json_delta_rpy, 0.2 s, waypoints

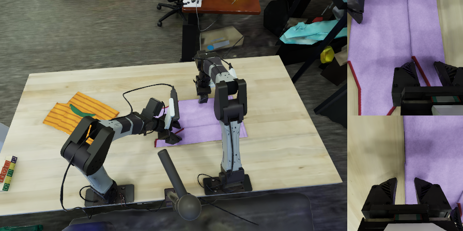R 446 -193 16, 0 1 -100, -100 -1 0, 41. L 251 -70 28, 1 -71 -70, -100 0 -2, 46. Camera -112 -20 851, 48 -3 -87, -8 -100 -1

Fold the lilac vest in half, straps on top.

{"right": {"position": {"x": -1.9, "y": -0.1, "z": -9.6}, "rotation": {"roll": -0.2, "pitch": 0.2, "yaw": 0.0}, "grip": 0.00}, "left": {"position": {"x": -5.2, "y": 3.4, "z": -17.1}, "rotation": {"roll": 1.1, "pitch": 1.6, "yaw": 0.7}}}
